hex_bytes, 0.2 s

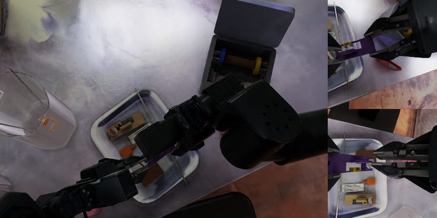R 18 825 96, -31 93 -21, -55 1 84, 30. L -53 832 44, 63 68 38, 36 18 -92, 13. Camera 1006, 0 98 19, 100 0 0

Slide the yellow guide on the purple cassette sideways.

800800800800800800FFF8A87D78118308CA69BCC0
